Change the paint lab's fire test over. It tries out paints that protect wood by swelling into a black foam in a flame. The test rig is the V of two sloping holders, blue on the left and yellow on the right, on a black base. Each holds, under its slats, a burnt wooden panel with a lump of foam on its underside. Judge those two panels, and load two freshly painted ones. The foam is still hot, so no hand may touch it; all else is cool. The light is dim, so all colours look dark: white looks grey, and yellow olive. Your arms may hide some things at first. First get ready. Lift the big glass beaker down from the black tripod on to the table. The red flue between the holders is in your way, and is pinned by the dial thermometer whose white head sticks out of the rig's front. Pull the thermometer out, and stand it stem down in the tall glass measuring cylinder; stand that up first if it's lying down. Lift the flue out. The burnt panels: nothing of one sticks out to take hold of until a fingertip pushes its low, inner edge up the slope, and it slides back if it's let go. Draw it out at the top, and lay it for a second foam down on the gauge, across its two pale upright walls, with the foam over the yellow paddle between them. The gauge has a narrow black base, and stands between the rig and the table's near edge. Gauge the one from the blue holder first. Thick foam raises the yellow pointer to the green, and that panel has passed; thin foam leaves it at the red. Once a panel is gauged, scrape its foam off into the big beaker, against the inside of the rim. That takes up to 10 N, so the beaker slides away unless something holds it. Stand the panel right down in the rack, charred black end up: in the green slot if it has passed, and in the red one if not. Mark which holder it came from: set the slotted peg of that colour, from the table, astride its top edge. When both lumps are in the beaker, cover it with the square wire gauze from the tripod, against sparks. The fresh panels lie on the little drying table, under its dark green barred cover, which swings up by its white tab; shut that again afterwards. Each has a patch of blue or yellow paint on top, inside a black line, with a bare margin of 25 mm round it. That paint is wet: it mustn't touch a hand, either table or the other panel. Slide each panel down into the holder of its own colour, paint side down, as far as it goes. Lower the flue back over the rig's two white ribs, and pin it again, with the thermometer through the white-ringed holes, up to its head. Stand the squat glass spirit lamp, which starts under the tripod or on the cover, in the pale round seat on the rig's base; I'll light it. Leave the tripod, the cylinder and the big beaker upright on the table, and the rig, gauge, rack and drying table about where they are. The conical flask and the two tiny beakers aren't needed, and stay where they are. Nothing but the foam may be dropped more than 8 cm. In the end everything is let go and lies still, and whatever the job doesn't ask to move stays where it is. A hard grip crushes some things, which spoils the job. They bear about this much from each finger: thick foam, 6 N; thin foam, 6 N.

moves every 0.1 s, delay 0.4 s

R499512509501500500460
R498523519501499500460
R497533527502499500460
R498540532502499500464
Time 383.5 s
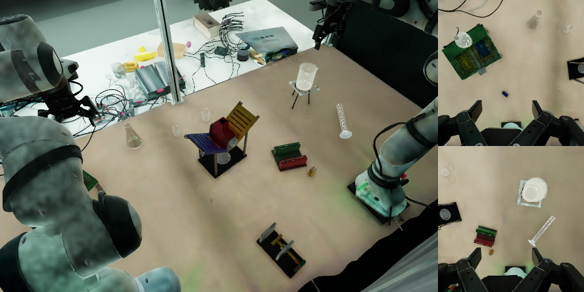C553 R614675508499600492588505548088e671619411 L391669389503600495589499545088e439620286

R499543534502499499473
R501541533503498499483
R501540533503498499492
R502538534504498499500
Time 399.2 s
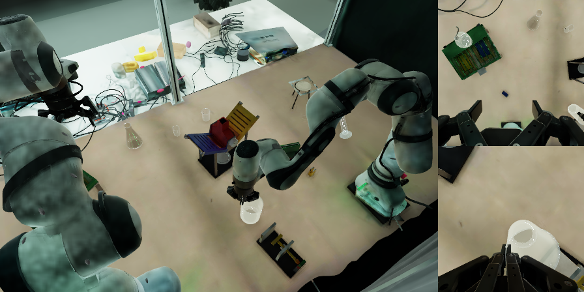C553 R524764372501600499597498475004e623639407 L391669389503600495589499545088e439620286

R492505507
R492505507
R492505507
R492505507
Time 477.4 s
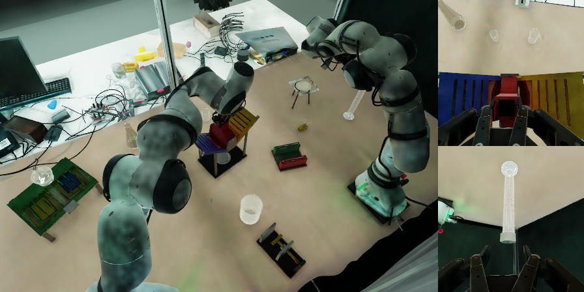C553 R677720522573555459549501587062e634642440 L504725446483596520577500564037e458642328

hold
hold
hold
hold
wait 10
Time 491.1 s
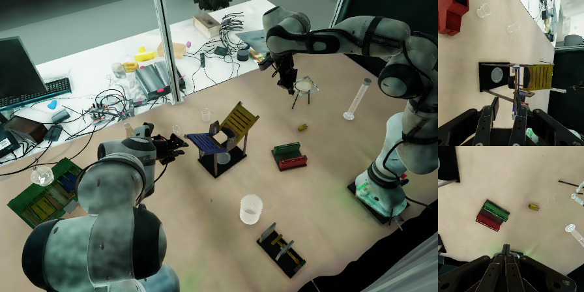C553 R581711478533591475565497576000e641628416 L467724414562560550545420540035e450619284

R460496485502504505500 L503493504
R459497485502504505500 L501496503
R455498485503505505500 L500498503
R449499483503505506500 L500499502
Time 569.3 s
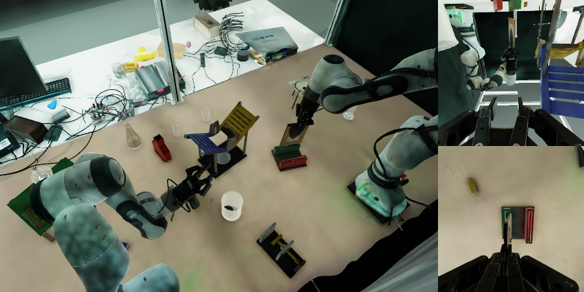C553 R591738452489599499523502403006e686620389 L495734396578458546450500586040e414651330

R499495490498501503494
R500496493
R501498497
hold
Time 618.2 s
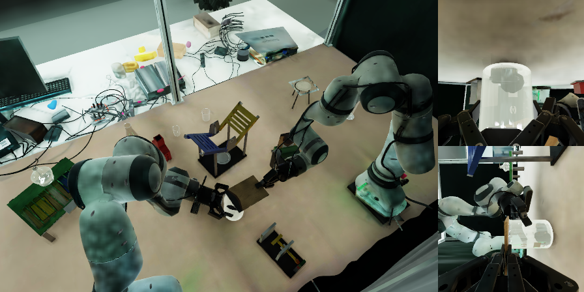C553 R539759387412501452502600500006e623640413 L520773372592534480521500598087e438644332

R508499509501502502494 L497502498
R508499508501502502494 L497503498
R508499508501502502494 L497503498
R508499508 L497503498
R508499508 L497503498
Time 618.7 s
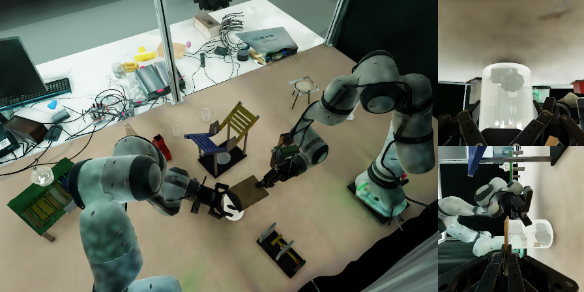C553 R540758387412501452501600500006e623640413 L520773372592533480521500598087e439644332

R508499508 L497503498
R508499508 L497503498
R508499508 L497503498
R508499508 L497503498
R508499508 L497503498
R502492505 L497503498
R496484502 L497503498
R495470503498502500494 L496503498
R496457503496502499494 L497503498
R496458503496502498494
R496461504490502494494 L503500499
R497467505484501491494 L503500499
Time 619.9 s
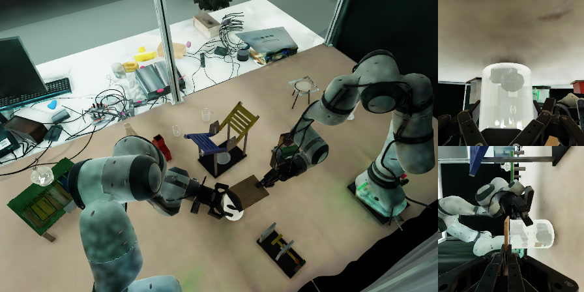C553 R540757387412500452500600500006e624639413 L519774372592534481520501598087e438644332

R497471506480501488494 L503500499501501501514
R496473507478500487494 L503500500
R496474507477499486494 L491496502
R495473506477499486494 L479492505
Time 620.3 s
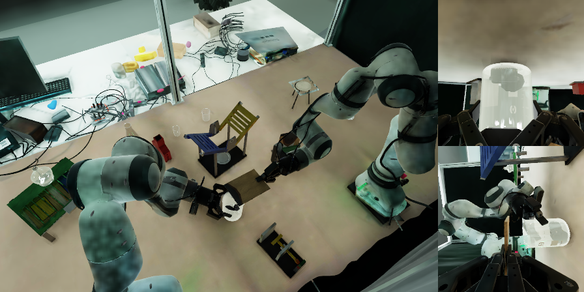C553 R539746388412500453503600493006e633632411 L518774372592533481520501598087e438644332

R495473506477499487494 L467488508
R495472505477499487494 L459483510
R496472505477499487494 L457480510
R496473505477499486494 L457479510
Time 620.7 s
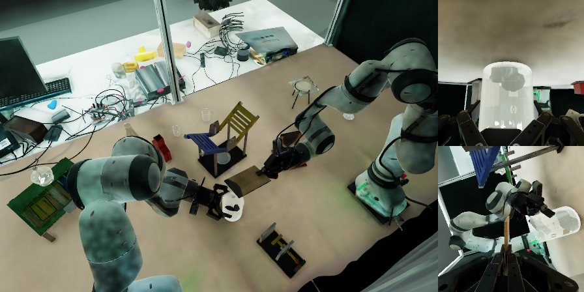C553 R539739391412500453516595471006e641627411 L518774371592534480521500598088e438644331

R496472506476499486494 L471484507
R495472506476499486494 L483489504
R495472506476499486494 L494493502
R495472505477499486494 L499495501
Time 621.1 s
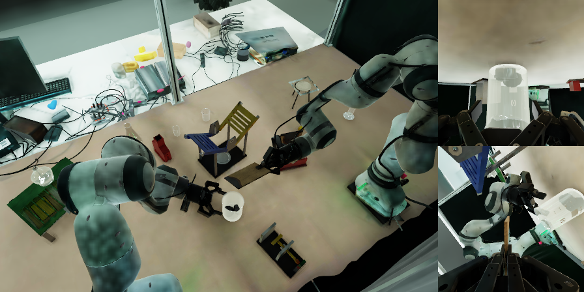C553 R538732393412501452527582451006e647624410 L508771374592534480521499598088e435642329

R496475504479499488494 L484494501498497500460
R496477504482499489494 L469492501499495500460
R496480504483500490494 L456490501500494499460
R496485503488500493494 L460490500501495499461
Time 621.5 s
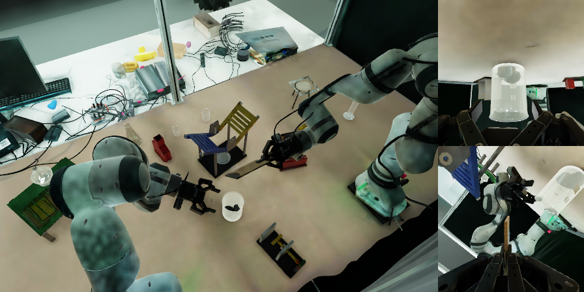C553 R538725395413501451538564433006e654622409 L502769375592535481521498598088e433641327

R496485502488500493494 L459489499502494499471
R496485502487499492494 L458489498503494499482
R495483503486499492494 L455489497503494499492
R495485503489499493494 L463490497503495500500
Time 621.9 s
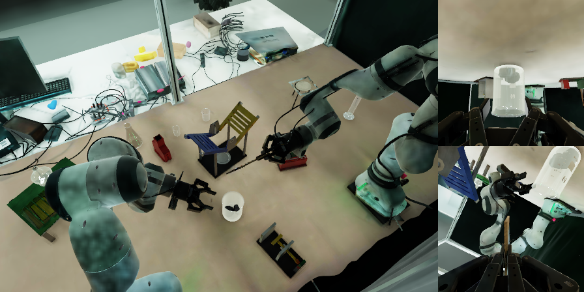C553 R538719397413501451544546423006e660620408 L495768376593534484517499599060e431640326

R494484504488500493494 L462489497503495499500
R494483504487500492494 L461488497503495499500
R494482505486499492494 L457488497503494499500
R493478506483499490494 L454483497505492497500
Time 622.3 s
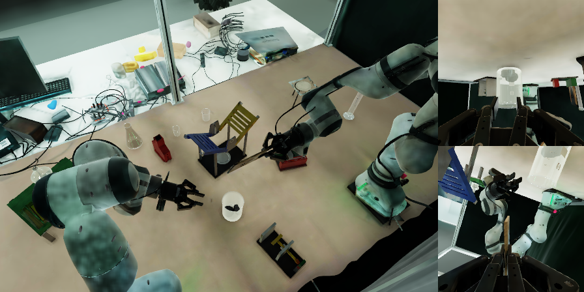C553 R538715397413500450547533418006e663620407 L483766376594534490511498599036e427638322

R493475508480499488494 L454478497506491495500
R492479507485500491494 L465471495507490491500
R492484505491500495494 L476467495507490489500
R492490503495500497494 L494462495508490485500
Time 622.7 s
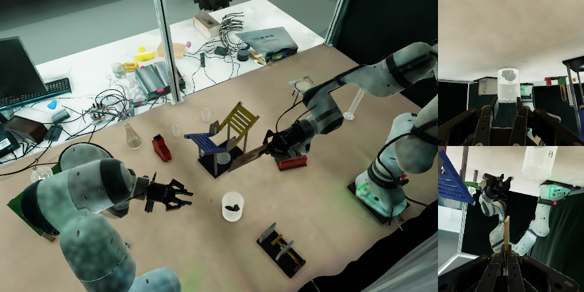C553 R538712398414500450550518415006e666619406 L471763377594534496506496600036e424636319

R492495502497500498494 L509457497510489483500
R492497502 L521456498510489482500
R492497502 L528456498510490482500
R492496502 L528461498509491484500
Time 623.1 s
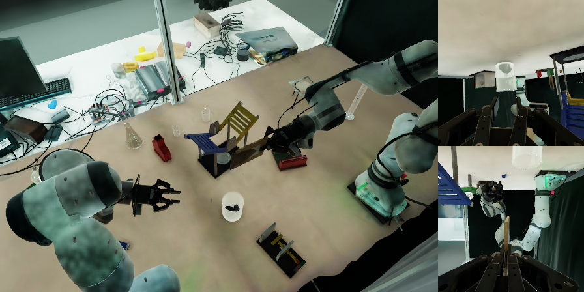C553 R538707400414500449551503414006e670619405 L460756375597525506497491600036e420635314

R493497501 L528461499509491484500
R494499500 L528461499509490484500
R496501499 L525463500508490485500
R498502499 L526462499508490484500
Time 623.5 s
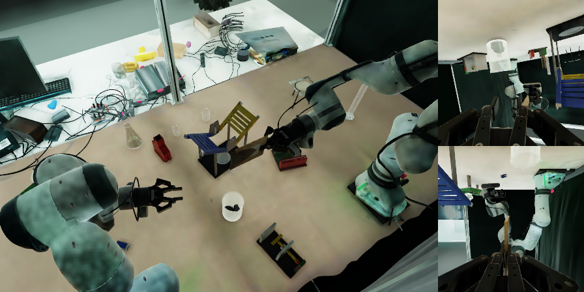C553 R538706400414500450550500414006e671619405 L466744374599506514487485598036e419633312

R498503499 L526461499508490484500
R499503500 L524463500508491485500
R499503500 L526463501507490484500
R499502501 L527463503507490483500
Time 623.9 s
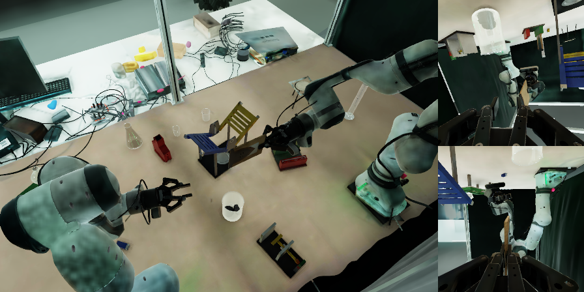C553 R537705400414500450550500414006e671619405 L475733372597488520478481596036e421632310

L524468504505490485500
L526475509502490485500
L526481514499490486500
L525485516498491486500
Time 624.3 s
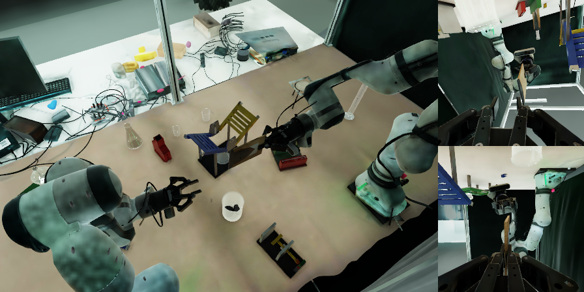C553 R537706400414500449551500414006e670619405 L484722371592470525469480593036e422632311

L522492517497492487500
L517497518496493489500
L512500518496493491500
L509501517496494492500
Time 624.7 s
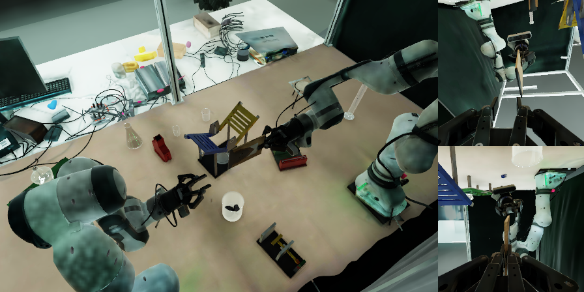C553 R536706400414500450550500414006e670619405 L492714372585457531459484590036e424632312

L507501515497495493500
L506501514497495494500
L506501515497495494500
L506500515497496494500
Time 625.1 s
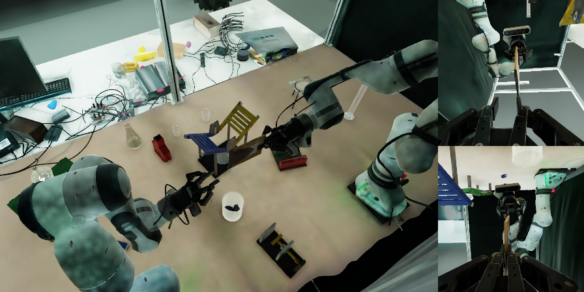C553 R536706400414500450550500414006e670619405 L498712375579450536455491589036e425634316

L506500514497496494500
L503501512498497496500
L501501511498497497500
L499501510499497497500
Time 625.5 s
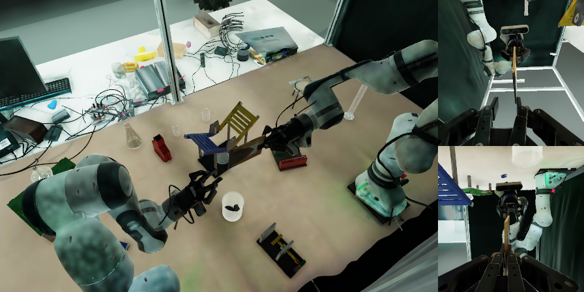C553 R536706400414500450550500414006e670619405 L501712377576448539452496588036e425635318

L499500510499497498500
L499500510499498498500
L499501509499498498500
L500501508
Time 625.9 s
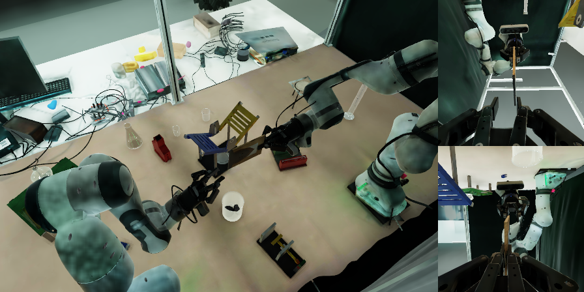C553 R536706400414500450550500414006e670619405 L502712378574447540451498587036e425636319

L500501506
L500500505
L500500503
hold
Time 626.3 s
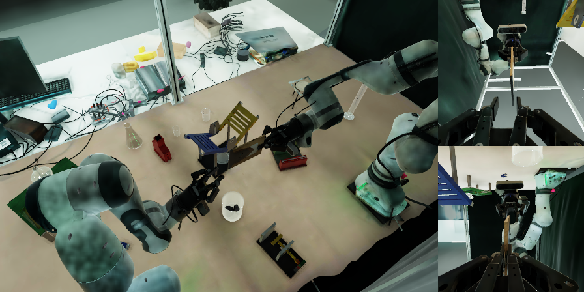C553 R536706400414500449551500414006e670619405 L502712379573446542450499587036e425637320

hold
hold
hold
hold
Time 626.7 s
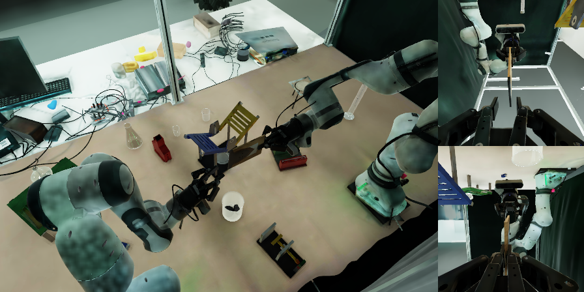C553 R536706400414500449551500414006e670619405 L502712380572446543449500586036e425637321

L508494504
L517487509
L524482514
L529479516501501500500
L530478516
L530479516501502503500
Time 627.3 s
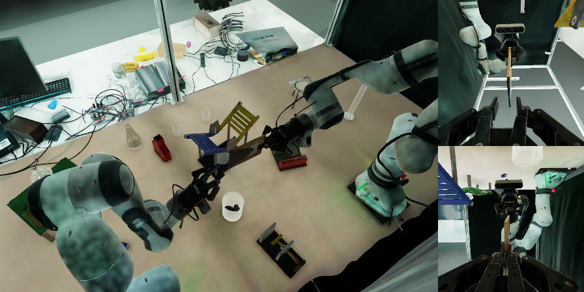C553 R536706400414500449551500414006e670619405 L502712381572445543449501586036e425637321

L521487511500501504500
L512494506500501505500
L504500502499501505500
L500503501499500505500
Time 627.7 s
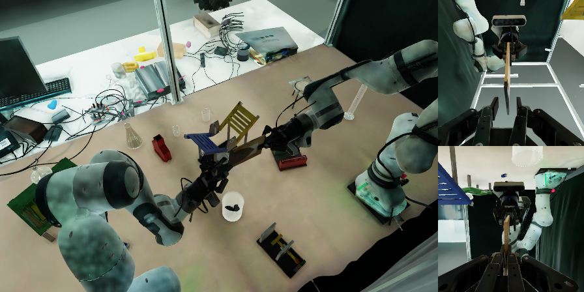C553 R536706400414500449551500414006e670619405 L510705386569442542449502586036e429636321

L500503501499500504500
L500503501499500504500
L499502501500500504500
hold
